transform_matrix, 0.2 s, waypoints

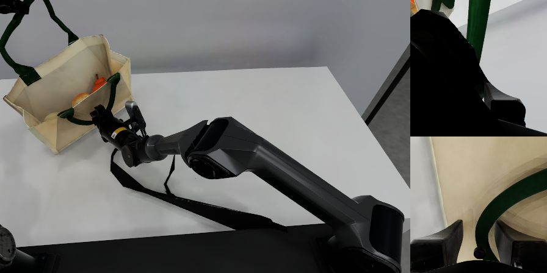R 417 254 94, 71 67 -20, 16 13 98, 37. L 557 392 360, 69 -37 -62, 47 88 0, 14. Camera -119 -32 623, 65 -3 -76, -6 -100 0
right matrix: -0.682 0.157 0.714 0.417 0.731 0.131 0.670 0.254 0.011 0.979 -0.205 0.094; gripper: 0.037
left matrix: -0.551 0.469 0.690 0.557 0.294 0.883 -0.366 0.392 -0.781 0.001 -0.625 0.360; gripper: 0.014

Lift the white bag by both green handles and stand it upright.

right matrix: -0.687 0.161 0.708 0.417 0.726 0.141 0.673 0.255 0.008 0.977 -0.214 0.092; gripper: 0.000
left matrix: -0.559 0.468 0.684 0.557 0.297 0.883 -0.362 0.392 -0.774 0.001 -0.633 0.360; gripper: 0.000
